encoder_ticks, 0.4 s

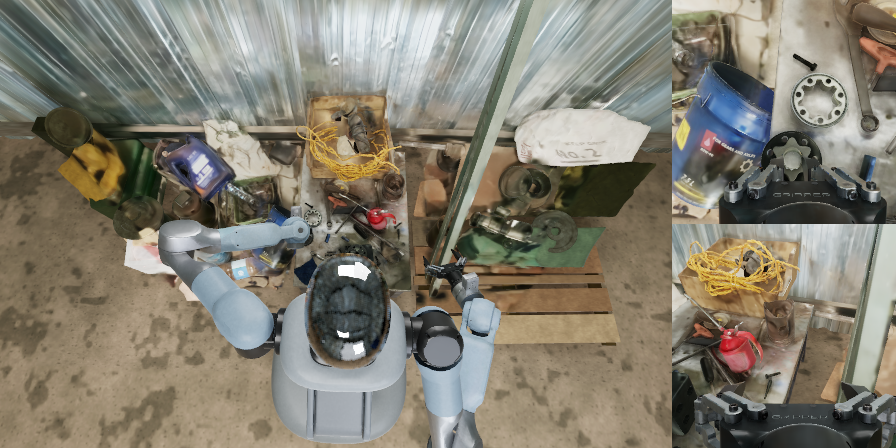R joints -112 78 73 136 17 -31 -39, 294 -339 252, 79 20 -59, 26 -97 2, 104. L joints -11 -43 78 -109 -129 5 -61, 418 168 74, 31 2 -95, 7 -100 0, 21. Camera -26 18 1388, 35 1 -94, 3 -100 0
778,2933,2880,3593,2239,1692,1599,104,1918,1561,2934,811,577,2106,1349,21

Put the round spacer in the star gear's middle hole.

778,2933,2880,3593,2239,1692,1599,104,1930,1560,2925,814,582,2109,1349,6
